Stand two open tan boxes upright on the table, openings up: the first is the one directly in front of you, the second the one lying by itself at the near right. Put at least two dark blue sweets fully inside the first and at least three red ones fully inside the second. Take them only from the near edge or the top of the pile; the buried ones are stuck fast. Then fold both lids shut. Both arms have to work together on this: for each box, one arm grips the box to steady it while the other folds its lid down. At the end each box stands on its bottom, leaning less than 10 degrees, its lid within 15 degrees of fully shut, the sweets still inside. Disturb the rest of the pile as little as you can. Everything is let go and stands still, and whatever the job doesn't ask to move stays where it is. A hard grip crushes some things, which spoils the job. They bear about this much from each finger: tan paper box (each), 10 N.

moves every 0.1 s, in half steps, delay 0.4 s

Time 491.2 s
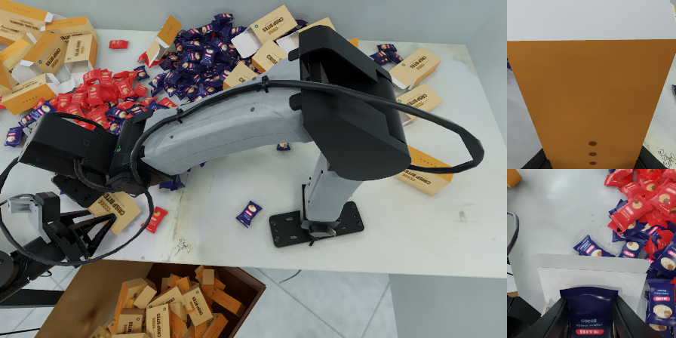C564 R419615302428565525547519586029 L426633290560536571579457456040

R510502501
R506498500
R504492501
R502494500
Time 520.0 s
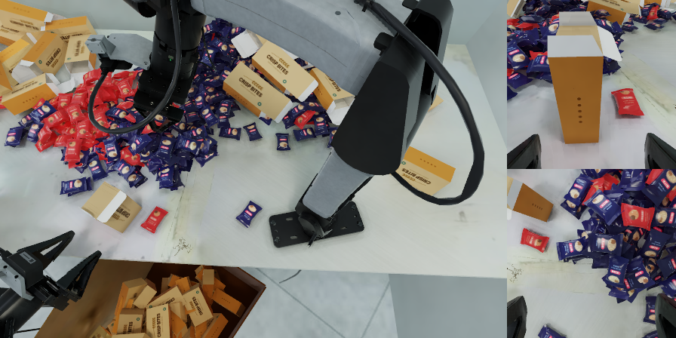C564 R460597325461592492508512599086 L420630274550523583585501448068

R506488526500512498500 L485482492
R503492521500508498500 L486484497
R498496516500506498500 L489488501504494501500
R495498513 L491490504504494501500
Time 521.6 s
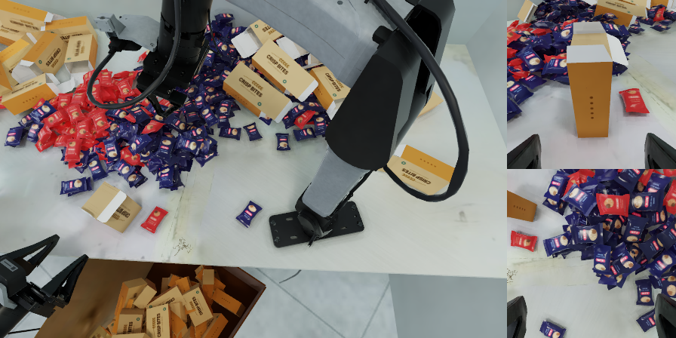C564 R463594330463593496519511597086 L416627272547523585587504451068

R520510528499522496500
R536518546498538493500
R553526561497552489500
R569536569496566484500
R586542575494576482500
R602544579495588480500
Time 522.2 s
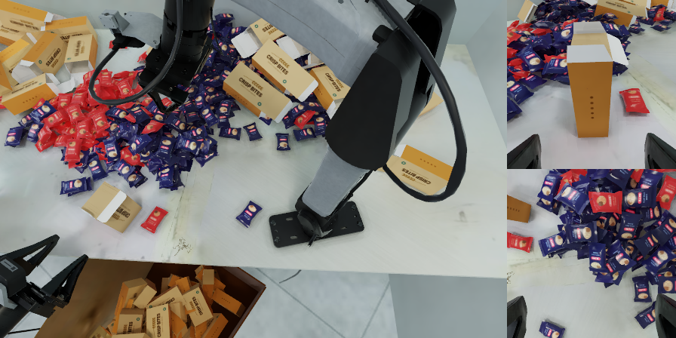C564 R465594333464593499525511596086 L416627272547523585587504451068

R618546581495598480500
R635548577495608478500
R650550569497616479500
R663550558498622477500
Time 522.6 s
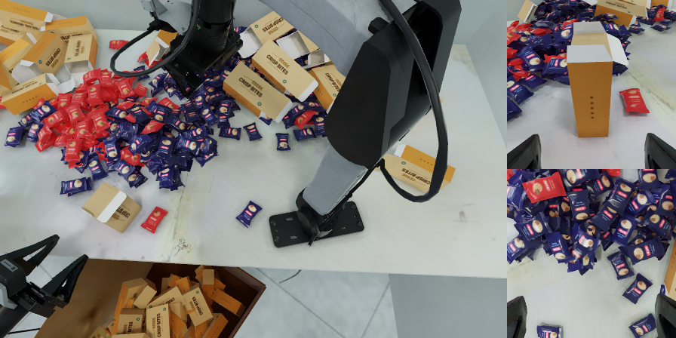C564 R476599344472596507557510582086 L416627272547523585587504451068

R675546544500626475500
R683542528502630474500
R687542510505632470500
R690540490506632468500
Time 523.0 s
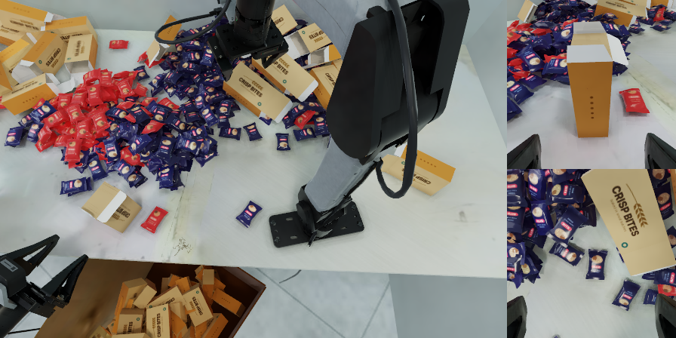C564 R497606357489598514592505539086 L416627272547523585587504451068

R687534471508632467500
R683530453509630465500
R675526437509626463500
R662522421510622459500
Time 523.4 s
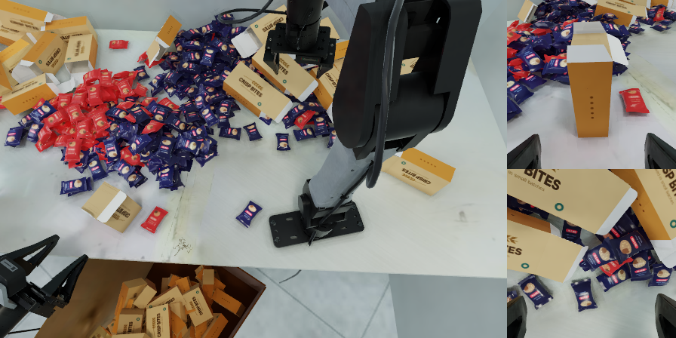C564 R526613363511599512596493473086 L416627272547523585587504451068

R648518412511616457500
R632514403509608457500
R616508399509600457500
R602504398507592456500
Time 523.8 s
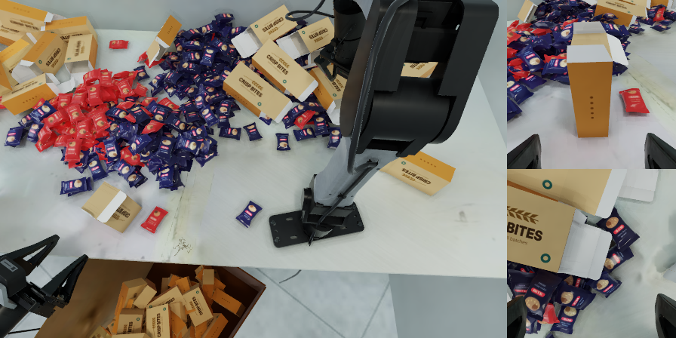C564 R555619357530595500556482419086 L416627272547523585587504451068

R585500400504584458500
R571498407503574462500
R556496415501562463500
R542496424500550469500
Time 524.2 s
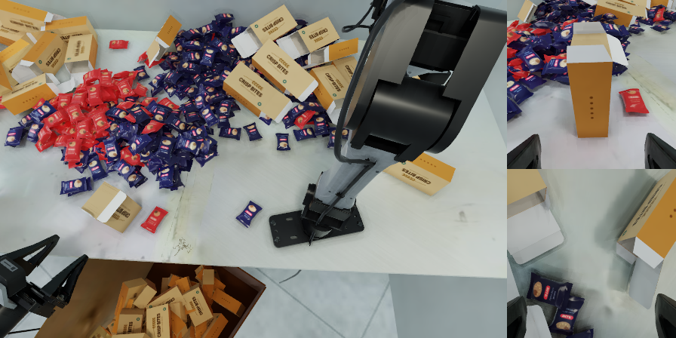C564 R576623343540590482500480402086 L416627272547523585587503451068

R530494437497538472500
R520492453497526479500
R510492468496514484500
R504492476495506488500
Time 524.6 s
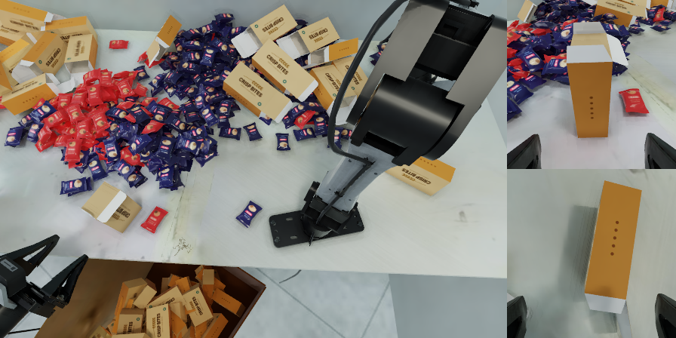C564 R588624331543584467461485409086 L416627272547523585587503451068

R501492480494504492500
R501492480494502492500
R501492480493502494500
R499494481493500496500
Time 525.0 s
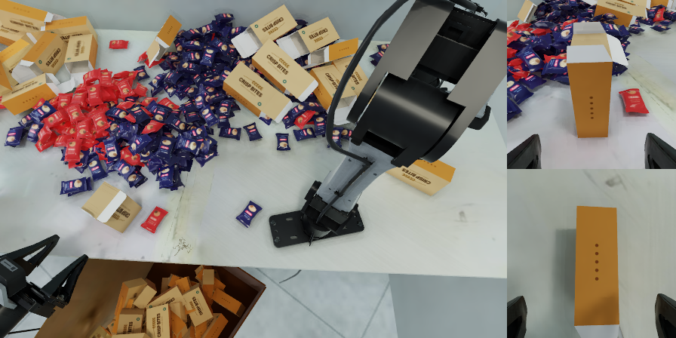C564 R591624326544581462448489415086 L416627272547523585587503451068

R499496487495500497500
R498498491
R498500493
R497500497
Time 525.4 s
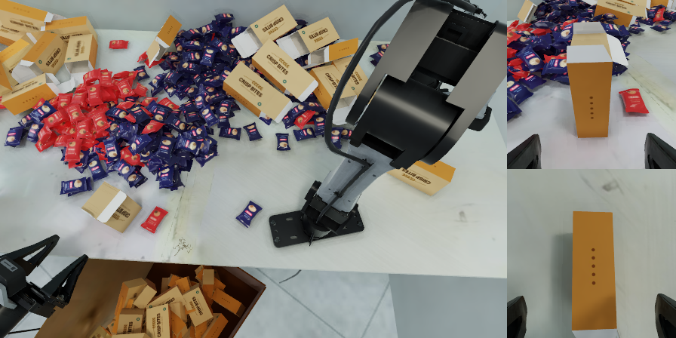C564 R591624325546580461447490416086 L416627272547523585587503451068

hold
hold
hold
hold
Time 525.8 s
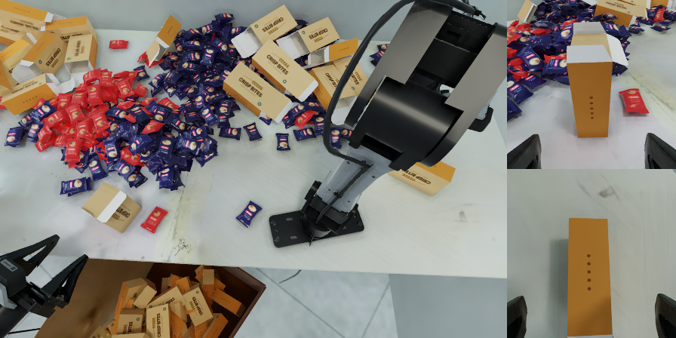C564 R591623324547579460446489416086 L416627272547523585587503451068

hold
R502506499
R505510497
R505514495
R511514499
R514514501
R516514504
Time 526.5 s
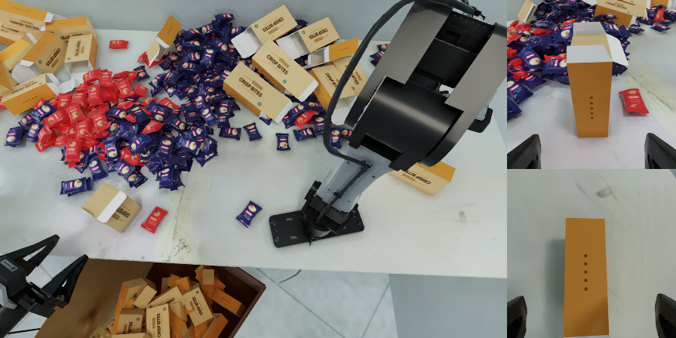C564 R591623323547578459446488416086 L416627272547523585587503451068

R516516504
R516516504
R516514504
R516514504
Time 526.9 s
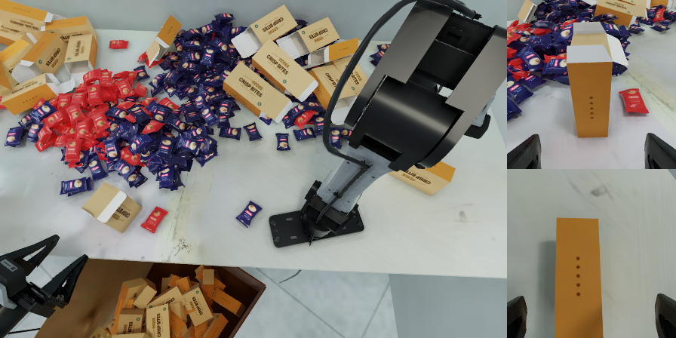C564 R591626321546578458446487417086 L416627272547523585587503451068

R516516504
R516516504
R515516506
R515518506
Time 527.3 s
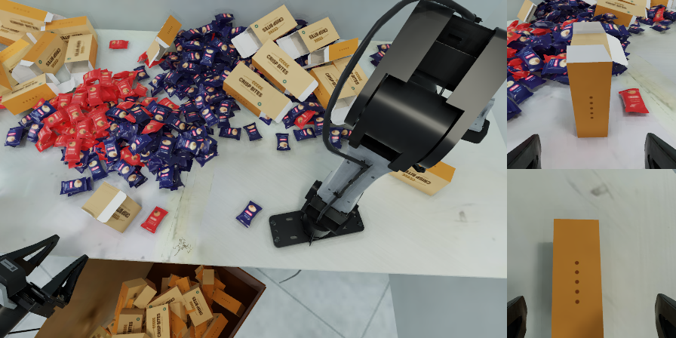C564 R592628320545579458446487417086 L416627272547523585587503451068

R513518505
R513520507
R512520509
R512522509
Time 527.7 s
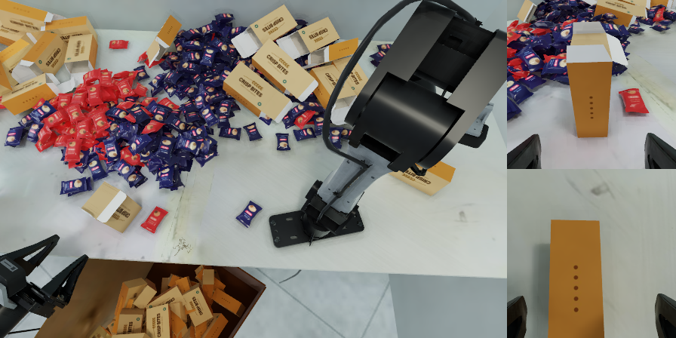C564 R593630320546579458446488417086 L416627272547523585587503451068

R511524507
R509526506
R508528508
R510526509
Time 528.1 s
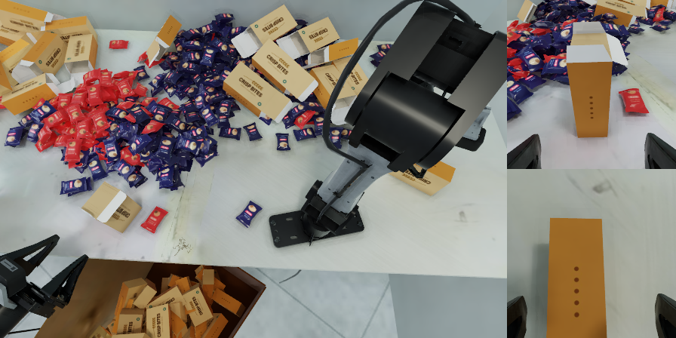C564 R593632319546579459446489417086 L416627272547523585587503451068

R510526509
R510526509
R509526506
R509522506
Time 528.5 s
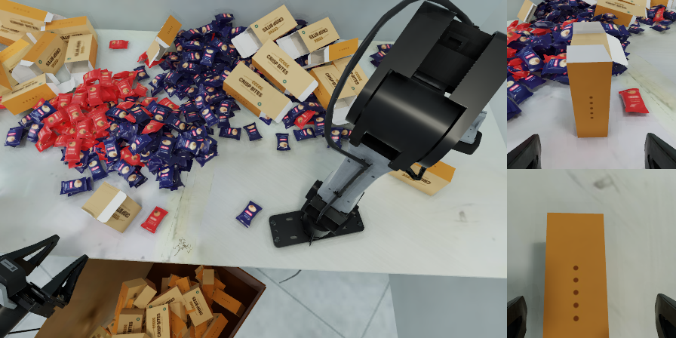C564 R593635319546579459446489417086 L416627272547523585587503451068

R508516508
R508512508
R509510506
R509510506
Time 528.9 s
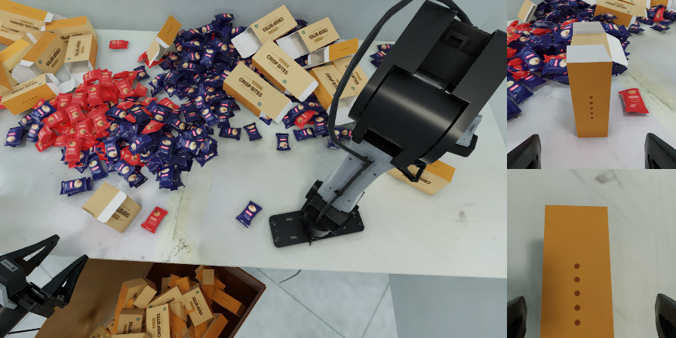C564 R593637319546579459446489417086 L416627272547523585587503451068

R507510506
R507508506
R505504503
R503500503
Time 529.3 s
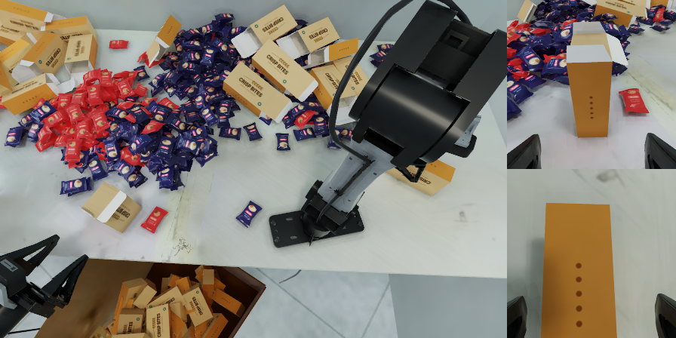C564 R593638320547579460446490417086 L416627272547523585587503451068

hold
hold
hold
R500500500498500500462
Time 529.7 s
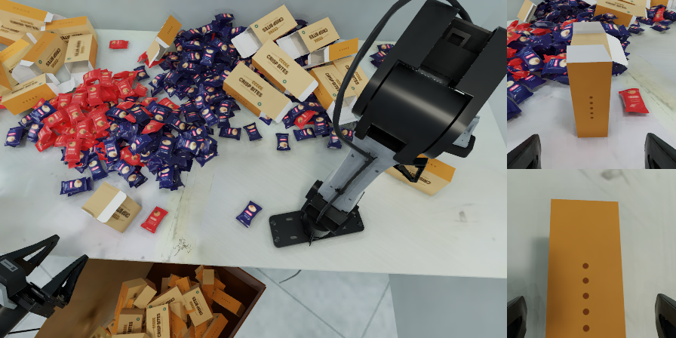C564 R594639320547579460447489416086 L416627272547523585587503451068

R502498500498500500462
R500498500500500500479
hold
hold
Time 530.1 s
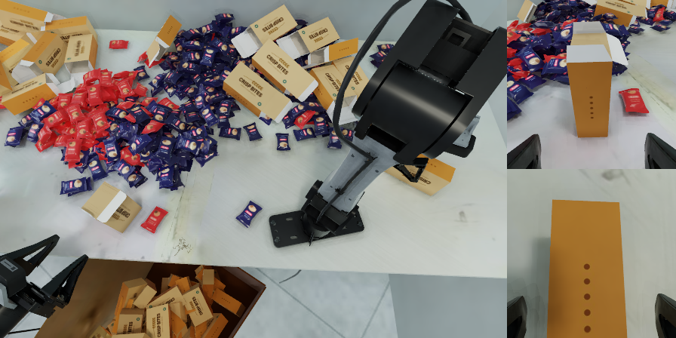C564 R594639320547579460447489416078 L416627272547523585587503451068

hold
R501498502500500500491
R500498502500500500491
R501498502500500500495
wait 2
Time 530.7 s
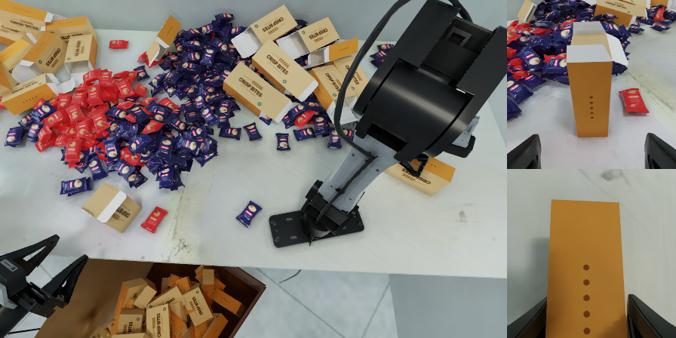C564 R594639320547579459447488416047 L416627272547523585587503451068

hold
hold
hold
R498486500
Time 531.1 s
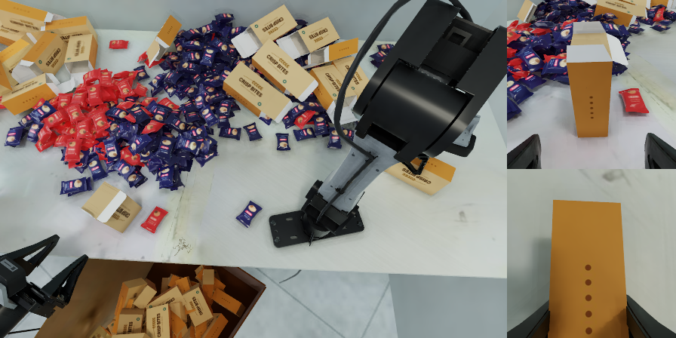C564 R594639320547579460447489416041 L416627272547523585587503451068

R498472500
R500448500
R499432498
R497428495
R494434492
R491460487
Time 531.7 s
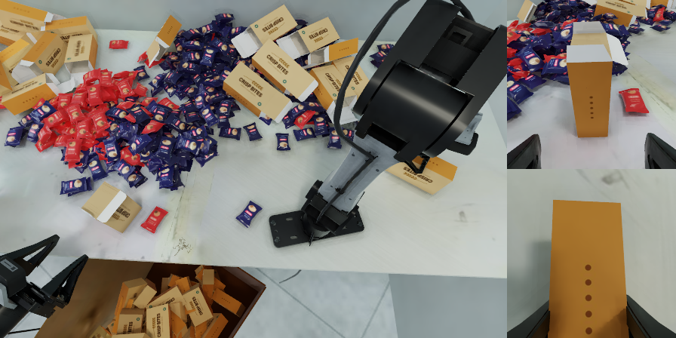C564 R595637320546578459447488416041 L416627272547523585587503451068

R491480487
R492492490
R495494495
R497494497
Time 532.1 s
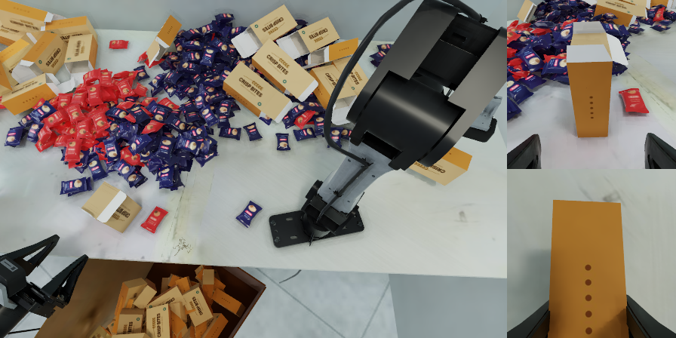C564 R596627322547579460447490416041 L416627272547523585587503451068

R498494500
R498496500
hold
hold
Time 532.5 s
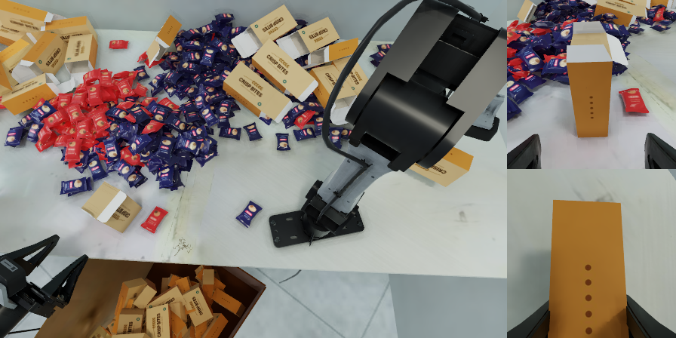C564 R595626320546578459447487416041 L416627272547523585587503451068

hold
R498476501 L499480498500500500482
R495450503502498500500 L499462496500500500482
R468422521509490504500 L496420493500502500490
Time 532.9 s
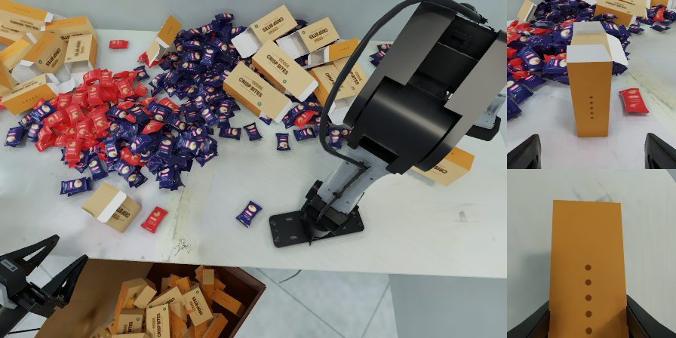C564 R594625320547578459447488416041 L416627272547523585587503451068

R441408537516480510500 L499388489
R417430543518472519500 L497400505500508506500
R407458541516472525500 L493434521503514519500
R409482535514476528500 L490470532506520533500
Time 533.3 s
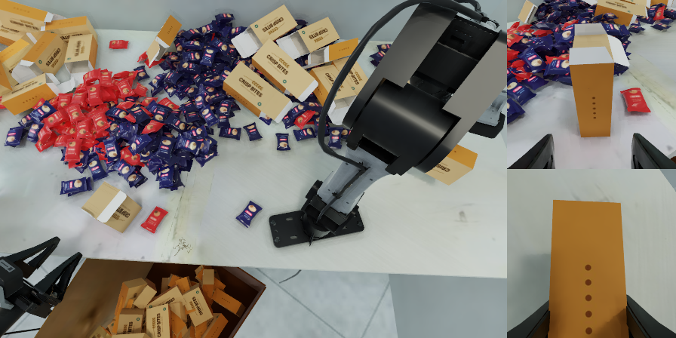C564 R594621321547579460447489416041 L416625272548523585587505450051

R410490537513476530500 L492490539507526539500
R411488542515476529500 L499496537507530539500
R416486539518476527500 L504498532506532534500
R412486538517476529500 L511496532504534534500
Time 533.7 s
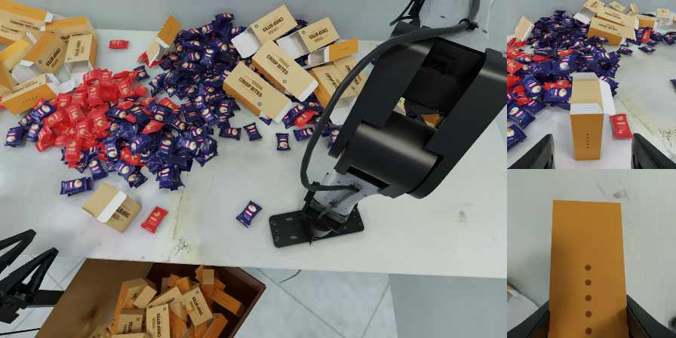C564 R584608328550583475461496408041 L416609272552523582585501447051

R409486535517474531500 L513496532504538534500
R416488530514476528500 L510494527503536530500
R411490527513476532500 L510494527503538530500
R407490524512474534500 L510494527502540532500
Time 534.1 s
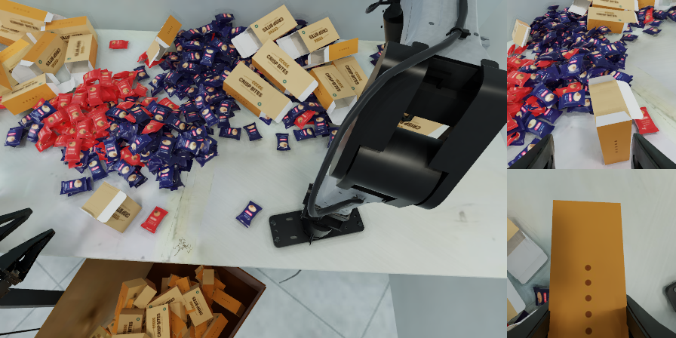C564 R572605334543589488476499403041 L413608280555531578577517439051

R418492523511476532500 L511492523503536528500
R413492519510474533500 L515482524504540526500
R407492518508472535500 L518474525504542526500
R416492516507472531500 L516472525503536519500
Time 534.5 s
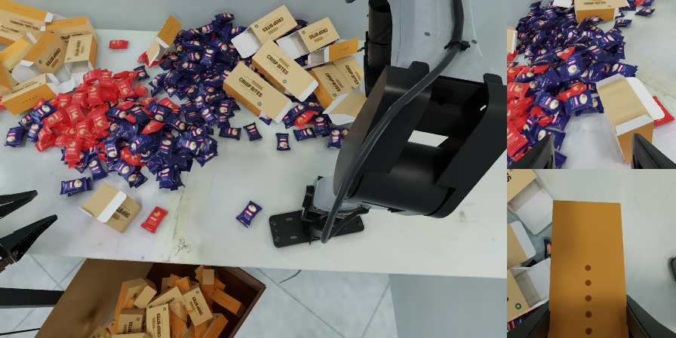C564 R560603338533594499490503401041 L413609287559540570566527430051

R411492511506470534500 L516472525503540521500
R406492505503468536500 L516480527502542525500
R417494504502472533500 L514484526502536523500
R411494502501470535500 L514482526502538523500
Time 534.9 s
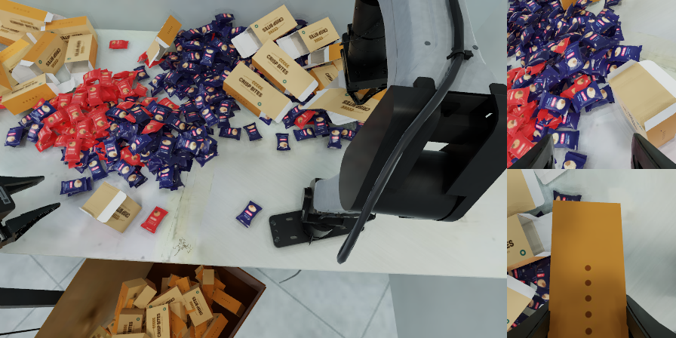C564 R548601340521598507503507400041 L412609293560550562551536422051

R406494497499468537500 L514486526503542528500
R416494497500472533500 L513484524503536521500
R413494493498470534500 L509484529502538523500
R408494487497468536500 L507488529502542525500
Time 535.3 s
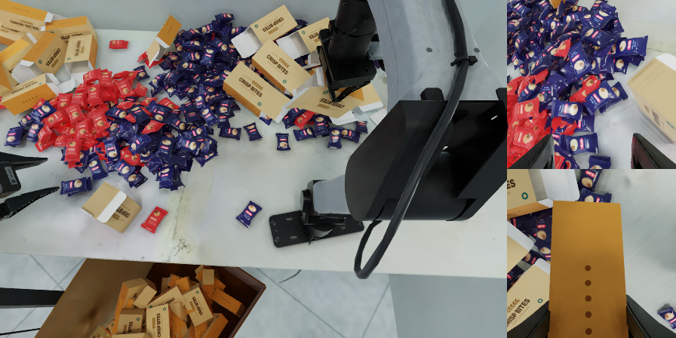C564 R536600341507599510516509402041 L412608300561558554535542416051

R419494488496470532500 L509486529503536521500
R414498482493470535500 L509488529503538521500
R409500475489468536500 L507492529502540525500
R419502478490472532500 L506490526503534521500
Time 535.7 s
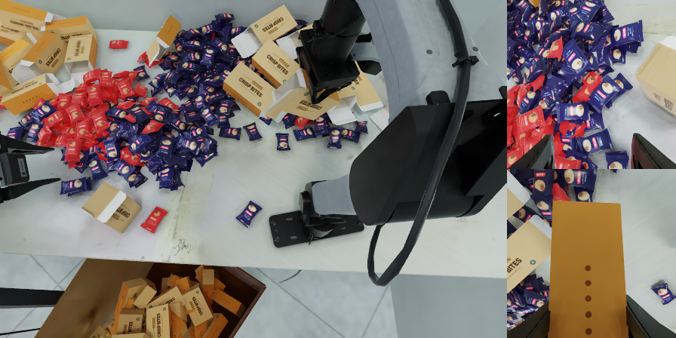C564 R525600339493599508528510405041 L412608305560566545516545412051

R415506468485470533500 L502492532503536521500
R413512462482468532500 L501496529502538525500
R422512466482470529500 L503496530501534521500
R421514462480470530500 L502498533500534523500
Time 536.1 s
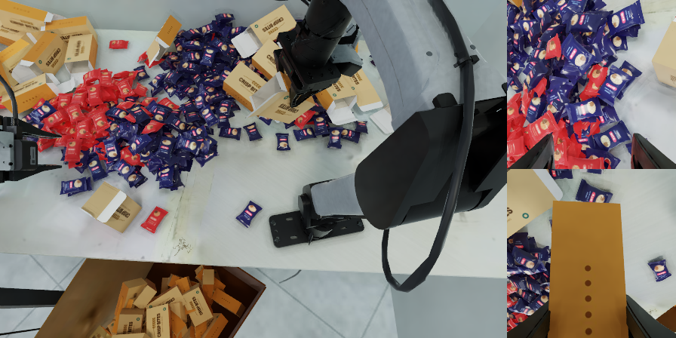C564 R514599337480598504541512410041 L412607312556574537498546411051

R418514459476470531500 L498500531500536525500
R423514462479472528500 L499498529499532520500
R420516457476472529500 L498500531500534523500
R420518451476470529500 L495504530498536526500
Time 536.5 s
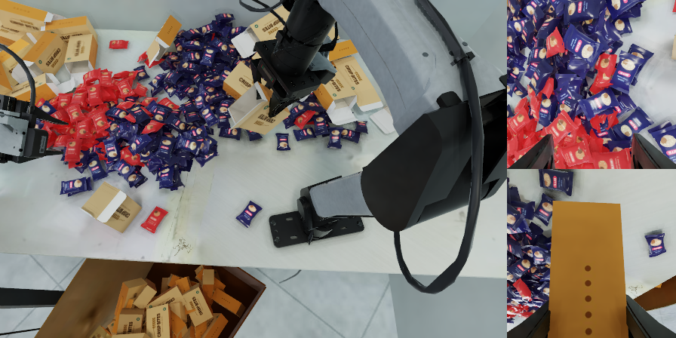C564 R504600331469595495552512416041 L412608318551581530480545413051

R425516452477472527500 L497502528499532522500
R426520448475474527500 L495506530498530524500
R427526447473474526500 L489508526498532526500
R430528443473474524500 L490504532498530524500
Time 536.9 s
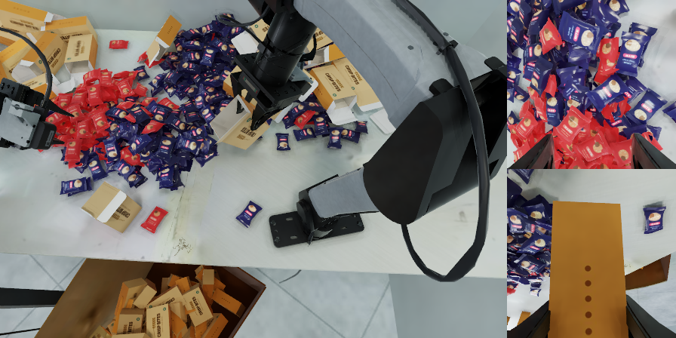C564 R495602324463591481563509423041 L412608324544586524462542418051

R430534441472474522500 L485508535499528527500
R432538442474476522500 L482510531499528529500
R432544435472476522500 L484510531499528529500
R445530455477486519500 L484508521497522522500
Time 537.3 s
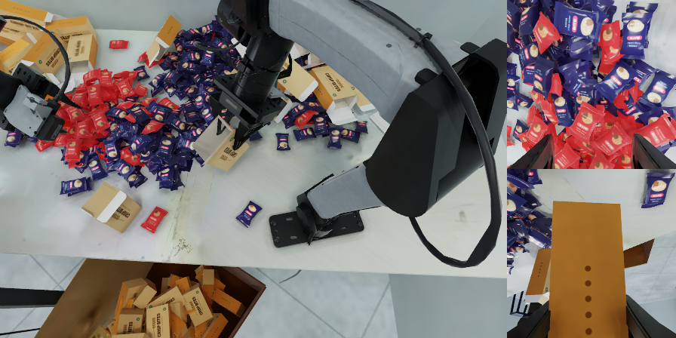C564 R486606315461585465574506433041 L413608330537591519446538425051

R447530456477488517500 L480510522496520524500
R448532452475488516500 L478510521496520526500
R448540444472484514500 L483510527498522524500
R452538445472486512500 L480514522496520524500
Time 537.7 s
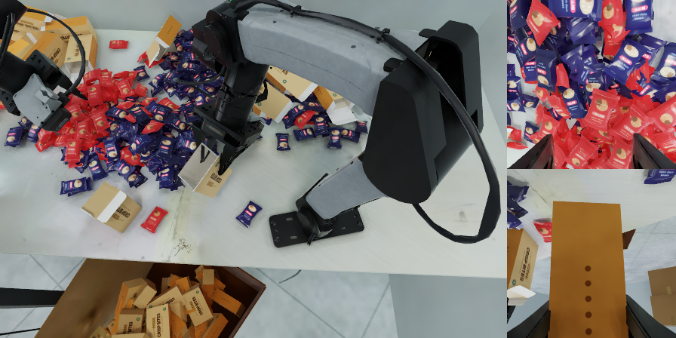C564 R479613306464579451583503444041 L413609336529594516433532433051

R455530456476490513500 L477514517495518521500
R460522461478492513500 L480510514493514519500
R465518466479494511500 L481510510494512517500
R471512474481498510500 L483510504495510513500
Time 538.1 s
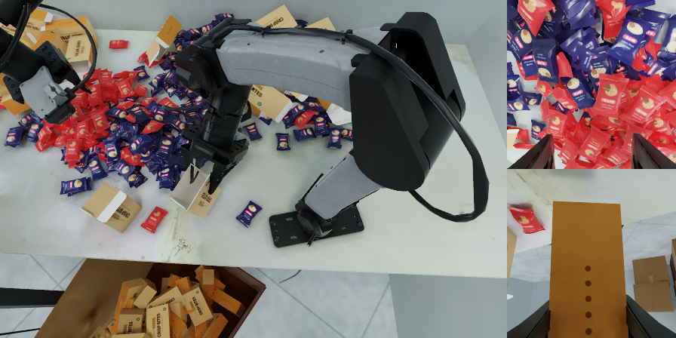C564 R474619298467574441588501452041 L412609341521596516424526441051

R475508475482498508500 L482512499493508513500
R480506474484498506500 L483510502493506511500
R480508474482498506500 L488510505496506509500
R482510473482498506500 L486512505494506509500
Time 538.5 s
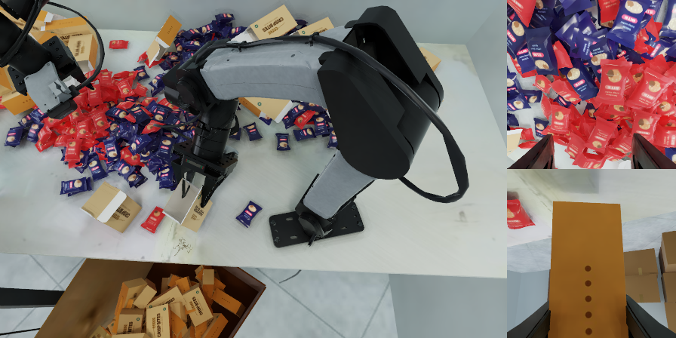C564 R470624294468570436590501457041 L412610345516598515418521447051

R482512475480498505500 L486512505494506509500
R482510473483498504500 L488510507494504509500
R485506478483500504500 L487510503494502509500
R488502483484500504500 L486512499494502507500
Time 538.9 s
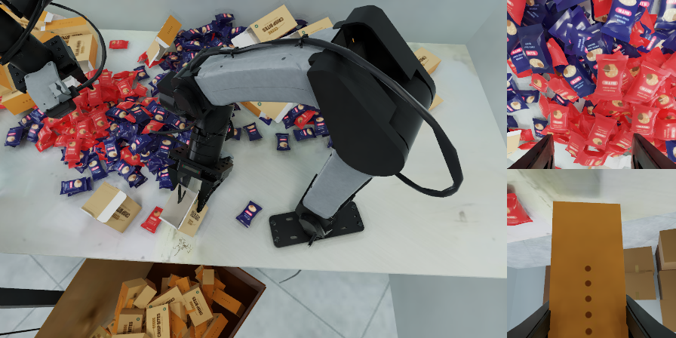C564 R468625292469568434591502459041 L411610345513598514416518449051

R491500485485502502500 L485512494492500506500
R491500485485502502500 L487510495493500504500
R491498485485502502500 L489508495495500503500
R491498485485502502500 L492508498
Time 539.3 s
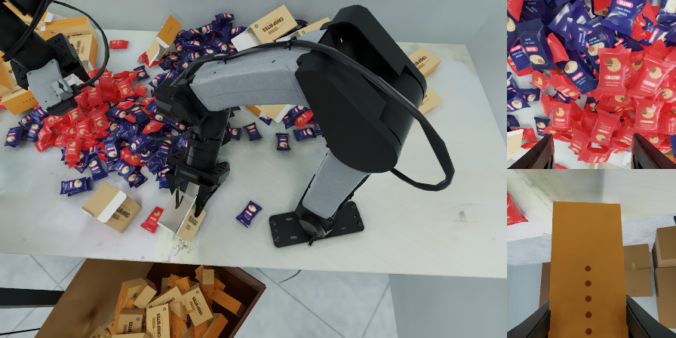C564 R467627290470567432592502461041 L411610347511598515414517451051

R493498488487502503500 L496508499
R494498490491500502500 L498504500
R497496495
R499498498
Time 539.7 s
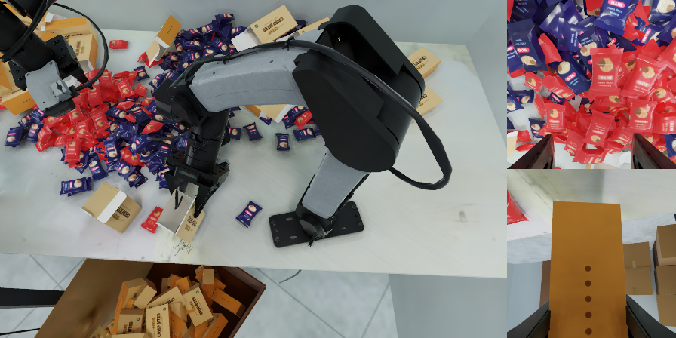C564 R467627290469566431592501460041 L410610346509599513414514451051

hold
hold
hold
hold
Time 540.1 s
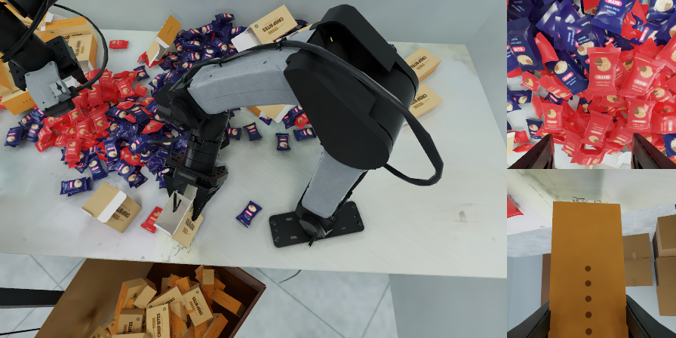C564 R466627288469562428592500460041 L410611346509599513414514451051

hold
hold
R500510502 L507514489495502503494
R500520500502500499500 L514530477489504503494
